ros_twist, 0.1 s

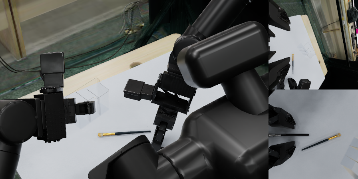R 334 -42 18, 15 13 -98, 66 -75 0, 42. L 413 191 230, 66 -36 -66, -48 -88 1, 82. Camera -332 479 1009, 61 -41 -68, -56 -83 0

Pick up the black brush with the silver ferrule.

right_twist: {linear: {x: 0.003, y: 0.005, z: -0.012}, angular: {x: 0.00, y: 0.00, z: 0.00}}
right_gripper: {position: 0.040}
left_twist: {linear: {x: 0.000, y: 0.000, z: 0.000}, angular: {x: 0.00, y: 0.00, z: 0.00}}
left_gripper: {position: 0.082}
